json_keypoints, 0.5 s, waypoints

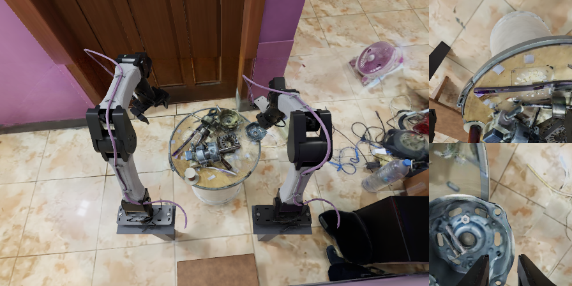R 366 -210 68, 19 16 -97, 56 -83 -2, 19. L 352 217 170, -8 -12 -99, 73 -69 3, 89. Camera -181 -27 968, 45 2 -89, 0 -100 -2
{"right": {"points": [343.4, -228.7, 183.9, 355.5, -193.7, 68.1, 377.2, -226.0, 67.1]}, "left": {"points": [362.1, 232.1, 288.4, 392.1, 179.6, 171.2, 312.8, 254.7, 168.2]}}

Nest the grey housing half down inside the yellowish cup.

{"right": {"points": [346.3, -228.6, 189.3, 358.6, -195.7, 72.8, 380.8, -228.8, 72.6]}, "left": {"points": [362.0, 232.1, 288.4, 392.3, 179.5, 171.2, 312.7, 254.7, 168.1]}}
